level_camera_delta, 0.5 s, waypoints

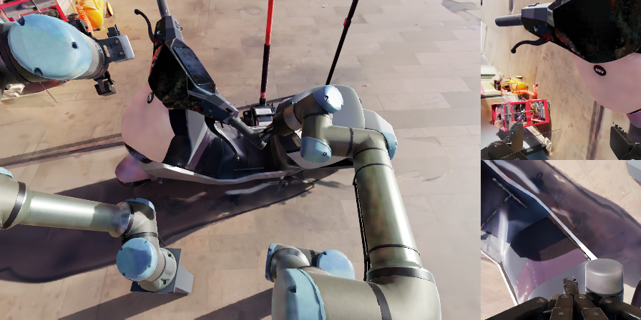R 64 692 549, -53 81 25, -57 -12 -81, 0. L -337 358 512, -30 59 75, 23 81 -54, 88. Camera 1568, -1 84 54, 100 1 0

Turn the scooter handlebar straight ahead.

R480496473499500501501 L500500500501501499500
